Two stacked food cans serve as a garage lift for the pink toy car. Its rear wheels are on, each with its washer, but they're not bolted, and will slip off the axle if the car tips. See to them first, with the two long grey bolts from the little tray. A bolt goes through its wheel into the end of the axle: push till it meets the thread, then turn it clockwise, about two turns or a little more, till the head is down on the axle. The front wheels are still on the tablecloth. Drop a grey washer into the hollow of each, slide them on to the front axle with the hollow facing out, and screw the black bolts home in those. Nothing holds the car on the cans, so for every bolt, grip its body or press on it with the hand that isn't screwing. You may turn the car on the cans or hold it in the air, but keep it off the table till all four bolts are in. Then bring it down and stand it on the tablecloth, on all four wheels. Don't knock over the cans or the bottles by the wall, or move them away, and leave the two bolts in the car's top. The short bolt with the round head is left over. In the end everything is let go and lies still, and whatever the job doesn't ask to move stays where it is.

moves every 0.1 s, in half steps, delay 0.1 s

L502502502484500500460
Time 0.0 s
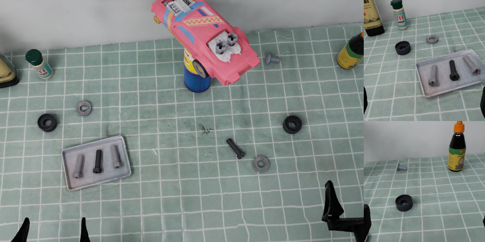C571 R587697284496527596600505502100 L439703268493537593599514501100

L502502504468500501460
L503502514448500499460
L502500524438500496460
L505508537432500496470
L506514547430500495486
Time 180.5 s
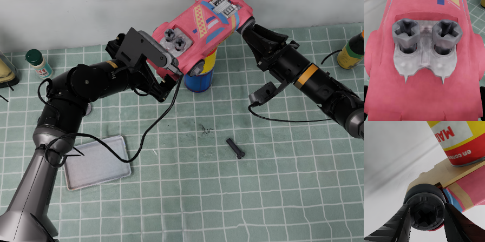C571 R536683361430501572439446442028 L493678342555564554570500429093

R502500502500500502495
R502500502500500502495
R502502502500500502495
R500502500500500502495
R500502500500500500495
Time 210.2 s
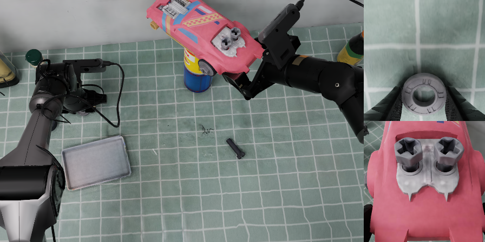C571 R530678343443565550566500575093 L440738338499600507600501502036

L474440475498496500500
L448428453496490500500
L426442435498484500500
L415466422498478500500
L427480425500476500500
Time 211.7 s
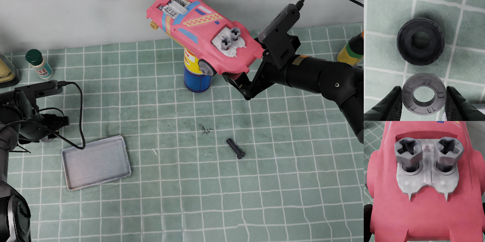C571 R530678343443565550566500575093 L422729319498600505598501520036

L498490504
L500494502
hold
hold
hold
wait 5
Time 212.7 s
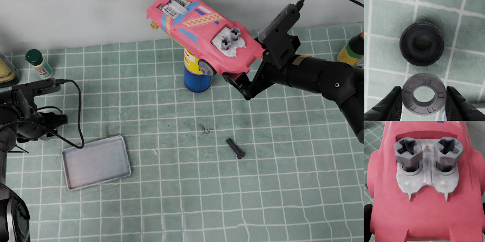C571 R530678343443565550566500575093 L421727319498600507598500520036

L497504512
L494508524
L491512531
L489522529
L490526525494500499500
L490526523494500499500
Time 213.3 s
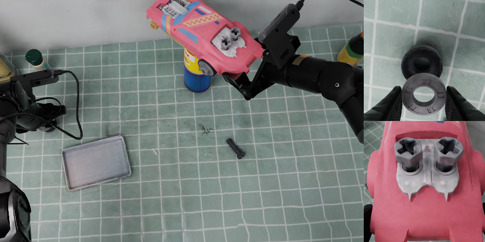C571 R530678343443565550566500575093 L420727326498599510598500520036

L493530515494500499500
L495532510494500499500
L496532500494500499500
L498530496
L498524496
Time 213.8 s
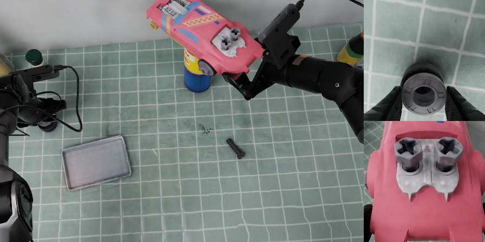C571 R530678343443565550566500575093 L419730329498600509598500520036

L499520494
L499518494
L499516494
L499516494
L499516494
L498514496
L498510496
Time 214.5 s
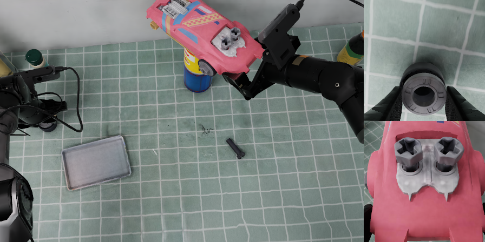C571 R530678343443565550566500575093 L419732329498600507598500520036

L498506498
hold
hold
L498500500
L498500502
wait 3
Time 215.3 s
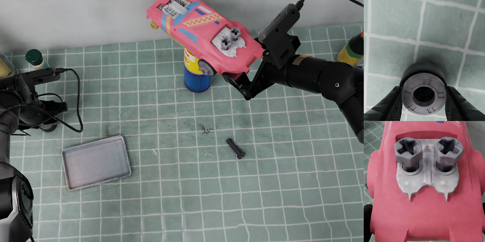C571 R530678343443565550566500575093 L419733328499600506598500520036

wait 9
L500500500500500500520
L500500500500500500520
L500500500500500500512
hold
hold
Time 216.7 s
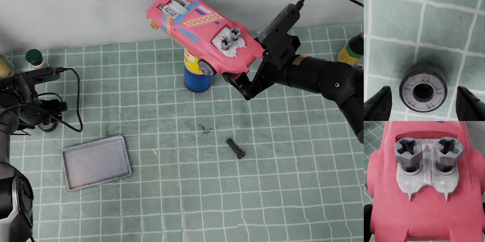C571 R530678343443565550566500575093 L419733329498600507598500520055

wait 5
L500504500
L498508500
L498512502
L498514502
L498510502
L498506502
L498504502
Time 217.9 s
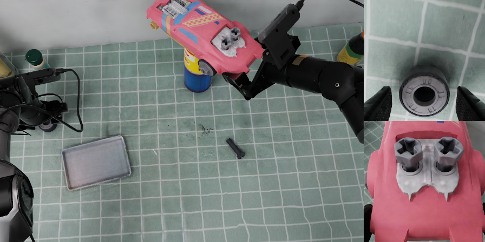C571 R530678343443565550566500575093 L418734329499600506598500521055

L500504502
L500504500500500500479
L500504500500500502479
L500502502500500500489
L500502500500500500492
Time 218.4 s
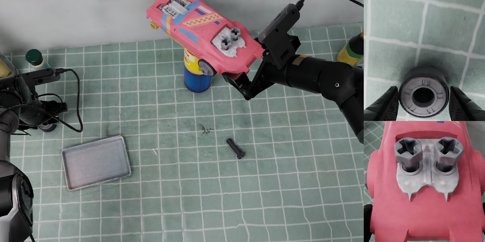C571 R530678343443565550566500575093 L418734329498600506598500521043

L502502500500500500492
L500502500500500500492
L500476502
L500452502
L519418512508496505490
L537388517515492507490
L569400535533486507490
L596426547546482506490
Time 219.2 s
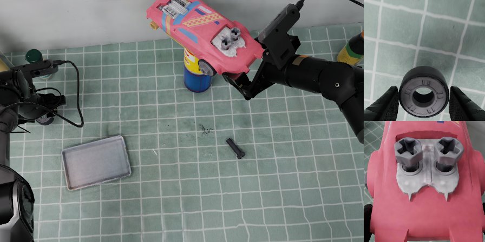C571 R530678343443565550566500575093 L420725331495599511597502523043

L618448547554480499490
L626458546559482493490
L625452540560486486490
L621444539560488480490
L611440537559492473490
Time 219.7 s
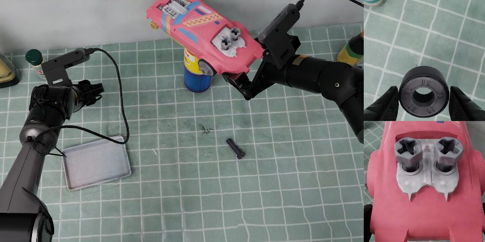C571 R530678343443565550566500575093 L443717339494590544594491533043

L603438536557494469490
L593436535555500467490
L587434534556502463490
L579434534552506461490
L573432531550510460490
